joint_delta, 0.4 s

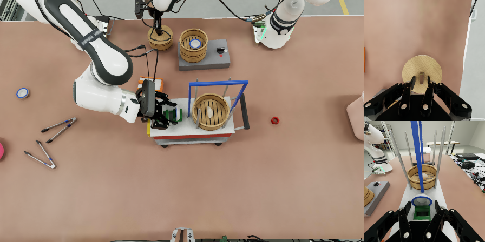R joints 8 28 29 -107 67 144 -113, 531 -13 213, -3 81 -59, 100 4 -1, 74. L joints -60 37 -35 -105 29 132 -21, -12 -111 91, 0 1 -100, -100 -3 0, 40. Camera 829 27 933, -35 -2 -94, 0 100 -2

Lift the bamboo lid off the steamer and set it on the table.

R500500500500500500500501 L500498502495502512503499
